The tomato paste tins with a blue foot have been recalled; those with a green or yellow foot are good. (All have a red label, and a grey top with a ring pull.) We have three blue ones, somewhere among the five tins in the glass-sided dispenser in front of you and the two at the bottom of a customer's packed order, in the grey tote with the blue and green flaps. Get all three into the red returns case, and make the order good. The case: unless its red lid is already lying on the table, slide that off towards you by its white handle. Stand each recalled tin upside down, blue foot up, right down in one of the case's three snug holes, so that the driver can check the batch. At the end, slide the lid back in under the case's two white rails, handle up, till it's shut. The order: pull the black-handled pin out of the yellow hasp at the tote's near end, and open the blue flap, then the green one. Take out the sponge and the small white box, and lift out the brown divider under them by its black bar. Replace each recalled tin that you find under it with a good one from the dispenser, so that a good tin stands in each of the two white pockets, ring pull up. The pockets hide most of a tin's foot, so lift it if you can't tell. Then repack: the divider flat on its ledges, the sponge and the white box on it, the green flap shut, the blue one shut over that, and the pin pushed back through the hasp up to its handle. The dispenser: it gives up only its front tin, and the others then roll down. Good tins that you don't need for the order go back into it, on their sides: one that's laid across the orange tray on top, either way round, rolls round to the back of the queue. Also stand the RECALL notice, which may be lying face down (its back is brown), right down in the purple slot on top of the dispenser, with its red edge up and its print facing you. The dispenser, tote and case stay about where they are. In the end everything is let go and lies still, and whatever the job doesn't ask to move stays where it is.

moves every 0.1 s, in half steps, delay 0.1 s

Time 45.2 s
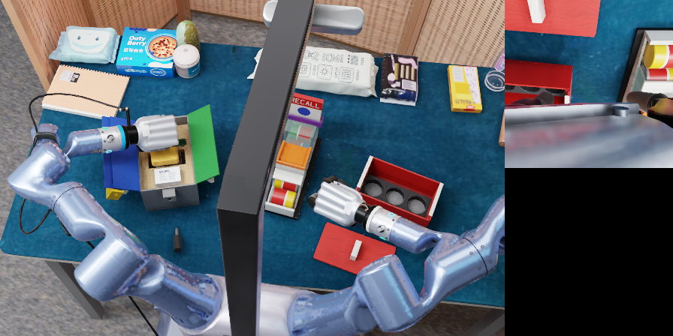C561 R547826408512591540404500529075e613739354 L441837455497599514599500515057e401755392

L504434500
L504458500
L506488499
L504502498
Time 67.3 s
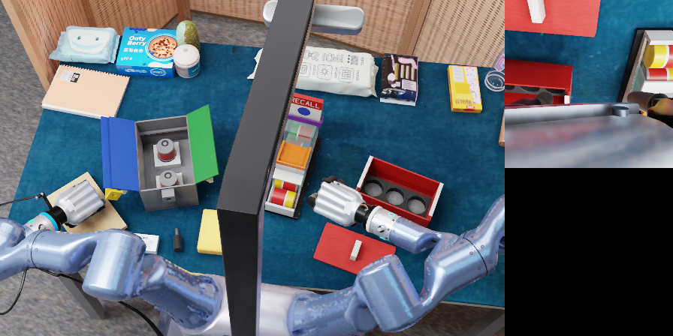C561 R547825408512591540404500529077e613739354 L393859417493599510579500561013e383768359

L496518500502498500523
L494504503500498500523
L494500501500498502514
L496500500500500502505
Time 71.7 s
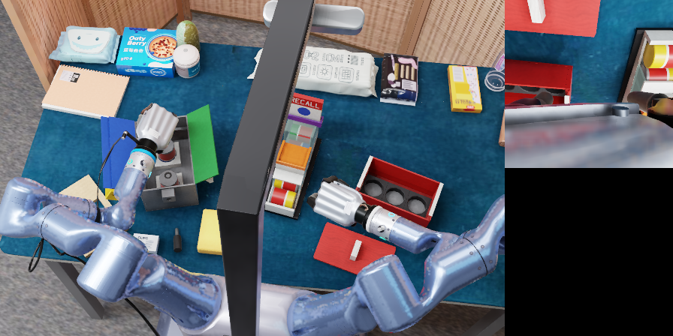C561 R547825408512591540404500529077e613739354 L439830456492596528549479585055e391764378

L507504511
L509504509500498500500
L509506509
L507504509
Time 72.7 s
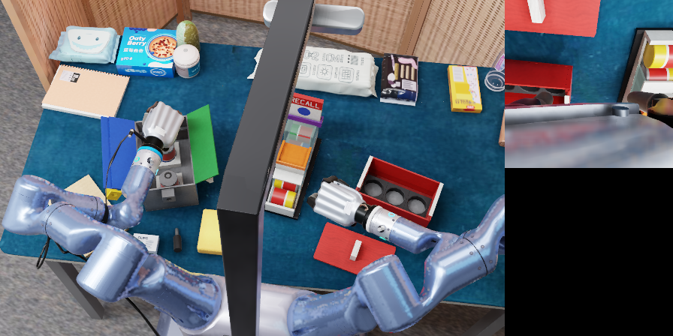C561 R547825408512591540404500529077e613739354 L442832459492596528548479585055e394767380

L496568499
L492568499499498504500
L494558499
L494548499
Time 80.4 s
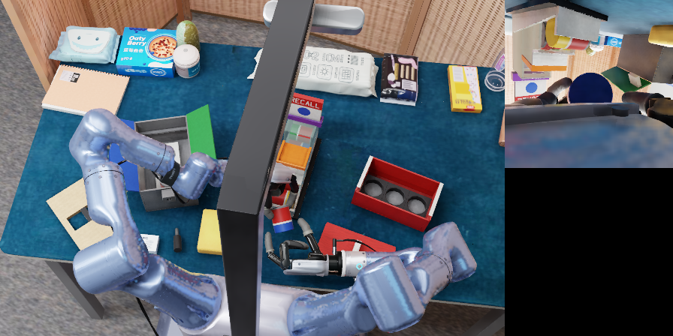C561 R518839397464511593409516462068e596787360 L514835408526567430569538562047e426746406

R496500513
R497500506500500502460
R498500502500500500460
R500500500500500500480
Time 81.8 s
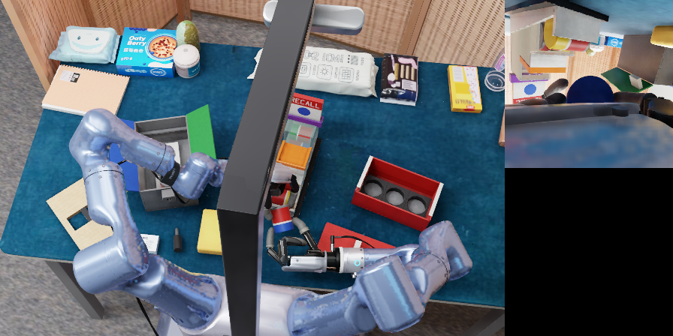C561 R517839398464510593409516462046e595787360 L514835408526567430569538562056e426746406

hold
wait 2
L494484517
L488468534
R515492506489508509490 L485460546
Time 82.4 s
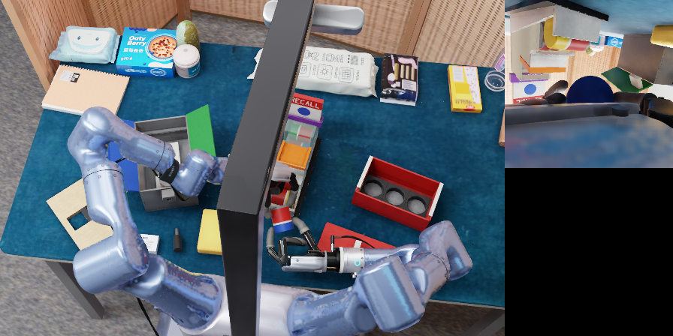C561 R517839398464510593409515462046e595788360 L513832409526566430569538561057e425743405

R528484513476516519490 L485460542
R534482516473520524490 L491476525
R532480516475520523490 L497494510
R532480516475520523490
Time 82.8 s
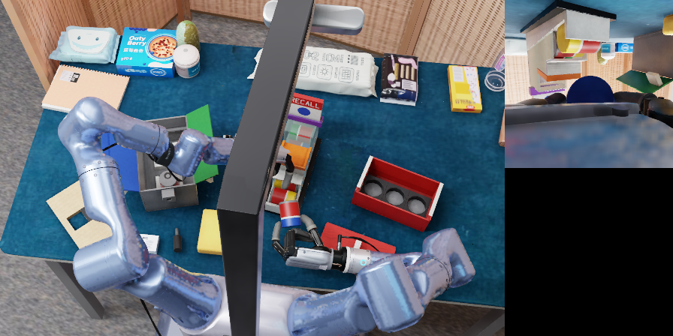C561 R522836401471521593404498471046e596789357 L511826416526567430569538562057e425733404

R534480516473520524490
R534480516472520522490
R534480518474518521490
R536482518474518521490
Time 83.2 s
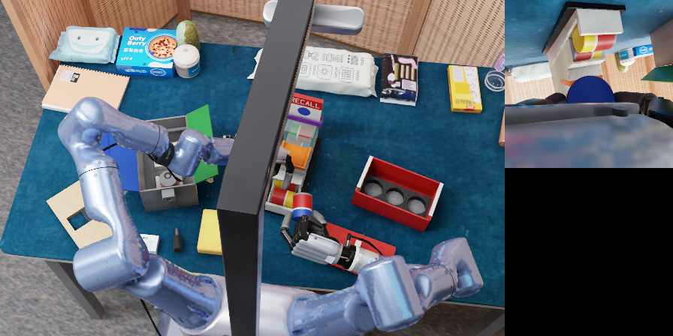C561 R529832403479536591403478486046e600789352 L511826416526567430569538562057e425733404

R536482516475520523490
R536482516473520524490
R534482516472520522490
R536482518474520521490
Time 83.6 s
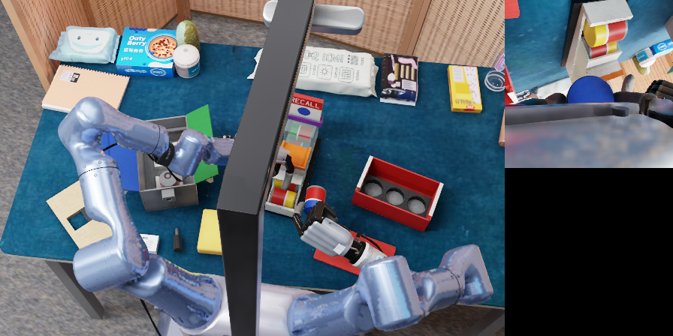C561 R536829406483550585408461504046e604787347 L511826416526567430569538562057e425733404

R534484516472520522490
R536486518472520522490
R537488520472518522490
R537492520472520522490
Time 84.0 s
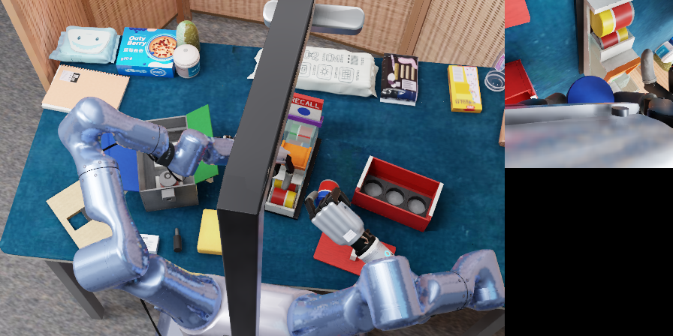C561 R542825410484563576417450525046e608782344 L511826416526567430569538562057e425733404

R535492520472520522490
R535498522472518522490
R537500524474518521490
R537504526472520522490
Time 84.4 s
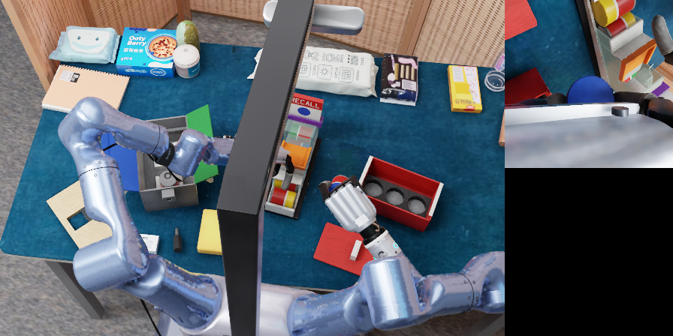C561 R549824414482575564430445545046e611778341 L511826416526567430569538562058e425733404

R535504526472520522490
R537506526472518522490
R537508526472518522490
R538508528472520522490
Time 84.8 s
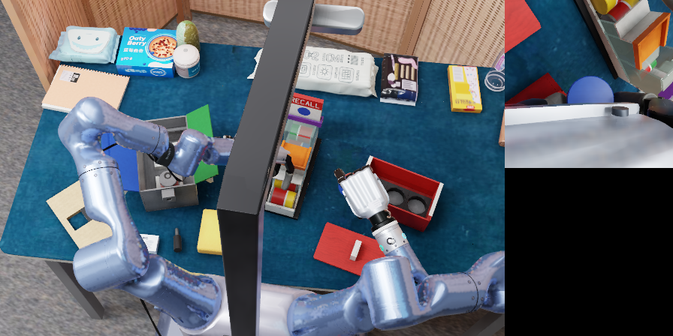C561 R556825419477583551446446564046e614774340 L511826416526567430569538562058e425733404

R533506526472518522490
R533506526472518522490
R534504528472518522490
R534506528472518522490
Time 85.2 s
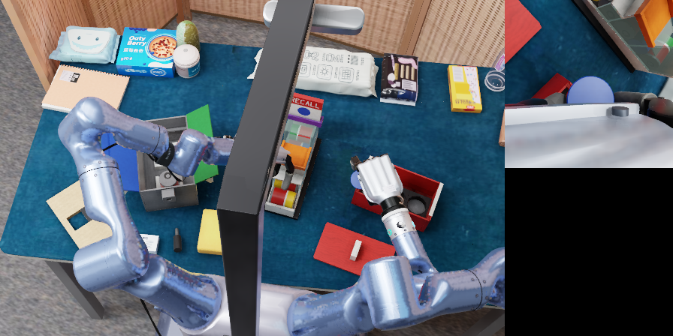C561 R564826424470588537464453581046e616768341 L511826416526567430569538562058e425733404

R534506528474518521490
R533506526472518522490
R533504526473516524490
R531508526474516521490
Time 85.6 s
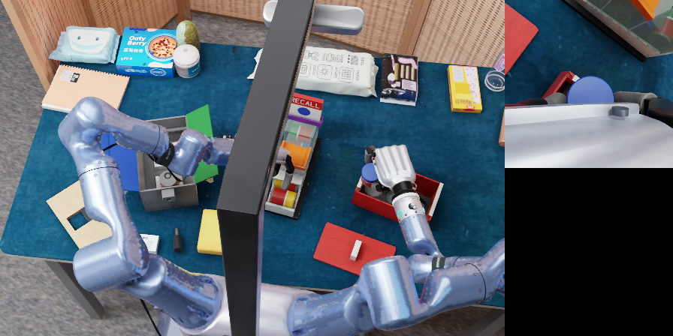C561 R571828429459588524482466592046e617761343 L511826416526567430569538562058e425733404

R531512524476516519490
R523530519480512517490
R518540514487508510490
R505532505493504505490
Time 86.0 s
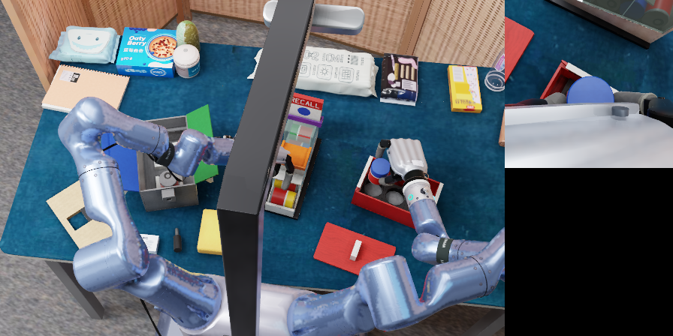C561 R577832434450585516495479598046e617756346 L511826416526567430569538562058e425733404

R500526502
R500528502
R498528500
R500524498
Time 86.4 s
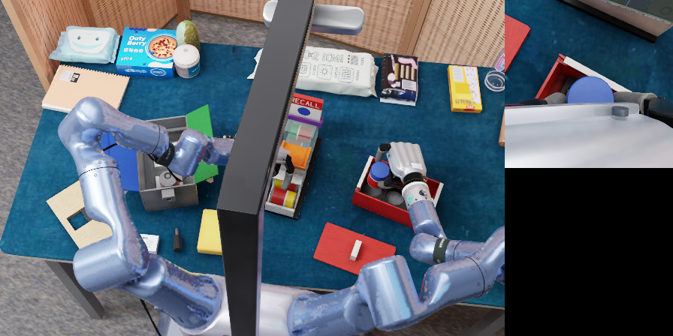C561 R577837435449585515497481598046e616760347 L511826416526567430569538562058e425733404

R500520498
R502516498
R500514500
R502516500
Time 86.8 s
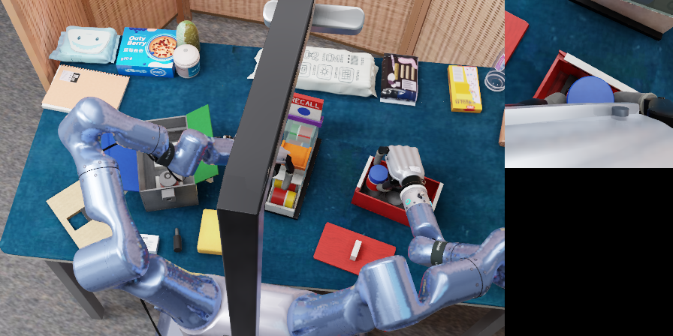C561 R577841434449585515497481598046e615763347 L511826416526567430569538562058e425733404

R500516498
R500510498
R500504498
hold
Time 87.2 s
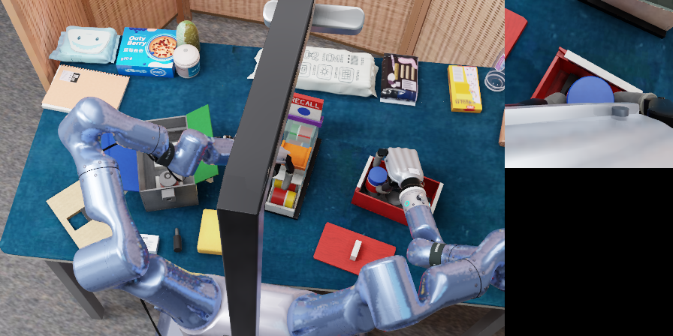C561 R577843434449585515497481598046e615765347 L511826416526567430569538562058e425733404

hold
R502510500
R502518498
R500516498
R500512498
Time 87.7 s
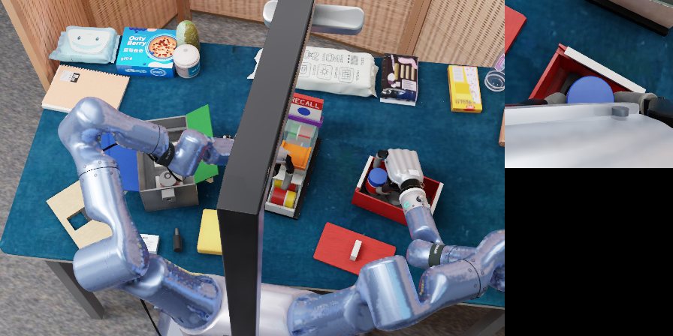C561 R577845434449585515497481598046e614767347 L511826416526567430569538562058e425733404

R500514500
R500516500
R500518498
R500518496
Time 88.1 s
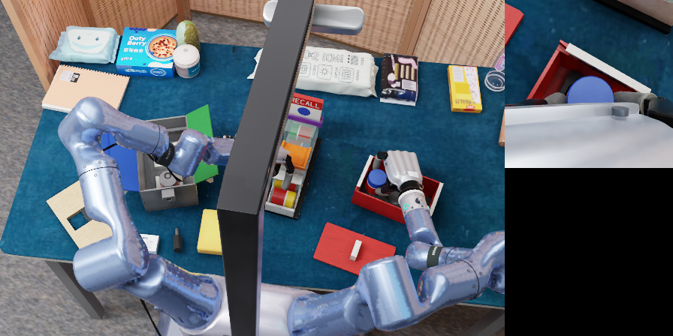C561 R577847435449585515497481598046e613769348 L511826416526567430569538562058e425733404

R500510498
R500504500
hold
hold
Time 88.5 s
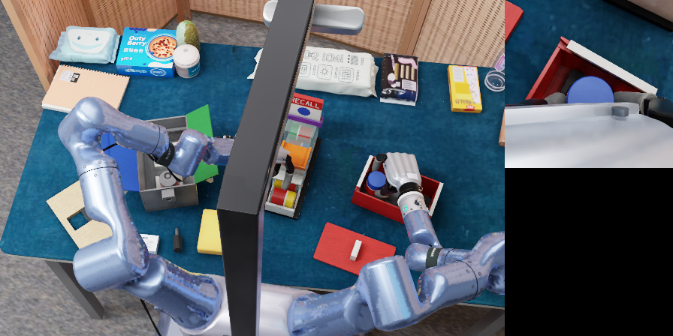C561 R577848434449585515497481598046e613770348 L511826416526567430569538562058e425733404

R500502498500500500518
R500502498500500500518
R502502500500500500512
hold
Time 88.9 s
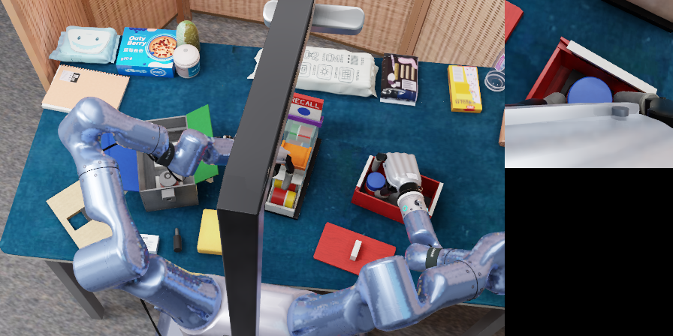C561 R577848434449585515497481598050e613770348 L511826416526567430569538562058e425733404

hold
hold
R498492498
R498480498
R502464500
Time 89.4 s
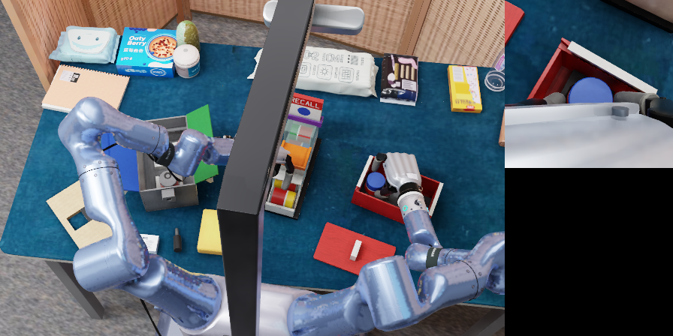C561 R577848434449585515497481598050e613769347 L511826416526567430569538562058e425733404

R502454502
R500470502
R498490502
hold
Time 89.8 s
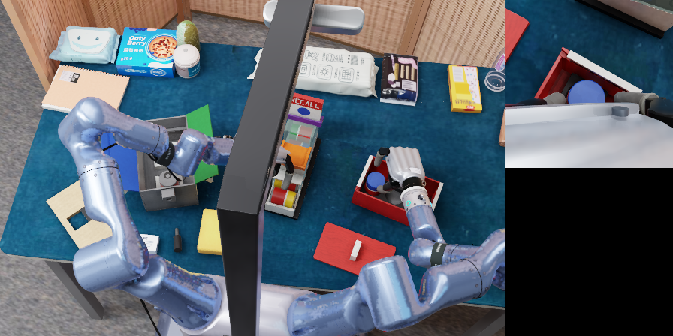C561 R577841434449585515497481598051e615764347 L511826416526567430569538562058e425733404

hold
R488494497503494494528 L473490511506496499500
R475488493506486487528 L449482524512490497500
R467484492508482485515 L435478532512486497500
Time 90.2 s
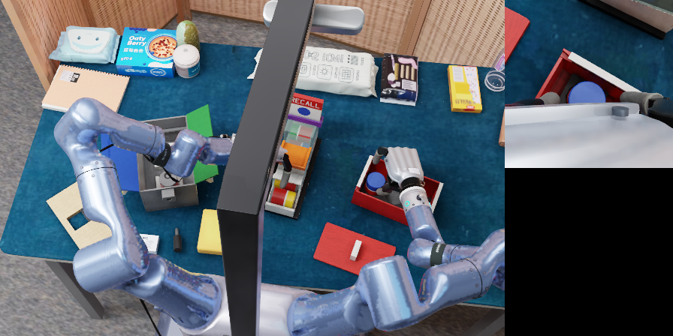C561 R576841434451586515493480598069e615764347 L508825418527569433568535564058e422733403

R479488494507486489500 L456484518508492497500
R479488494505486489500 L456482518508492497500
R475486491506484485500 L446478523509490495500
R467484490508482485500 L437476530511488495500
